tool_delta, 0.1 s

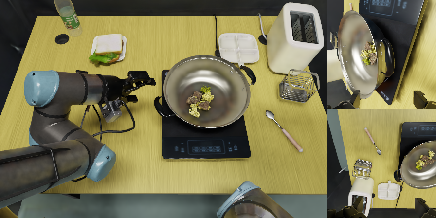R 358 334 304, -1 89 47, -100 -1 0, 88. L -58 595 381, 66 64 39, -63 76 -17, 88. Camera 758, 0 88 47, 100 0 0

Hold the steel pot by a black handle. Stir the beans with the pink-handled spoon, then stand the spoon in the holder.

L545509513509509492500
